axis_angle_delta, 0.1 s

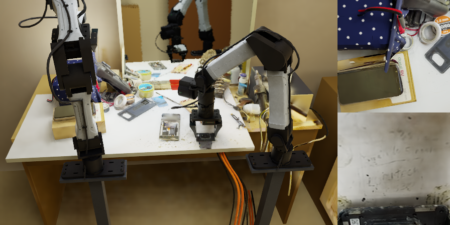R 164 -84 15, -4 -4 -100, -12 -99 5, 69. L 274 353 321, 47 -1 -88, 0 -100 1, 98. Camera -772 121 788, 81 -6 -58, -7 -100 0

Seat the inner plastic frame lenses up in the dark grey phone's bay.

right position: 2.1 2.4 3.9; rotation: 0.73 -0.68 0.00 2.1; gripper: 6.2
left position: 0.0 0.0 0.0
